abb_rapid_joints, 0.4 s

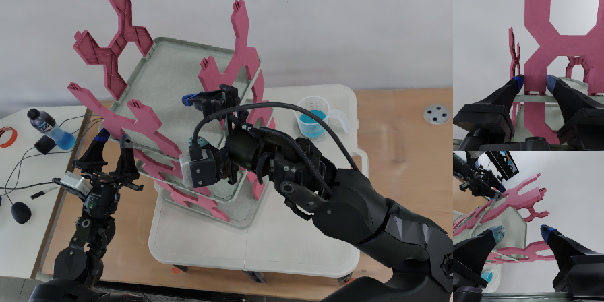R joints 67 49 -45 119 27 34 -19, 308 21 495, 46 88 -14, 43 -8 90, 66. L joints 11 -37 -2 104 -36 -9 -31, 338 207 400, 83 -25 50, -29 -96 -1, 41. Camera -3 -203 993, 44 27 -86, 14 -96 -23
T_ROB_R: MoveAbsJ [66.7,48.8,-44.8,119.3,26.8,34.1,-18.8], vmax, fine, tool0;
T_ROB_R: g_MoveTo 65.6;
T_ROB_L: MoveAbsJ [10.6,-37.3,-1.7,103.6,-36.3,-9.1,-31.4], vmax, fine, tool0;
T_ROB_L: g_MoveTo 41.0;

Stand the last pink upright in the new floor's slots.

T_ROB_R: g_MoveTo 65.8;
T_ROB_L: MoveAbsJ [10.3,-36.3,-0.8,102.1,-35.6,-9.4,-32.7], vmax, fine, tool0;
T_ROB_L: g_MoveTo 0.0;
